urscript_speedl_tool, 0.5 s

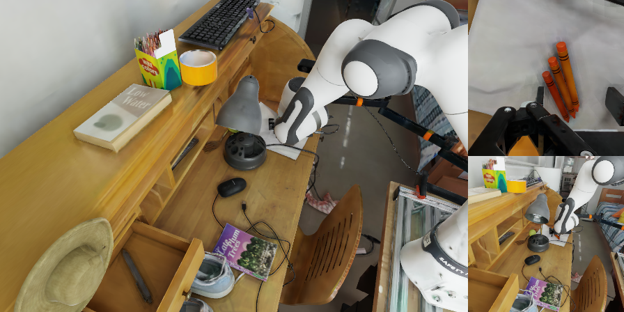R 210 765 850, 2 92 39, -100 3 -2, 66. Camera 776, 0 74 68, 100 0 0

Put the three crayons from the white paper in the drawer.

speedl(in_tool([-0.005, 0.000, -0.014, 0.00, -0.01, -0.01]), a=5)
rq_move(209)
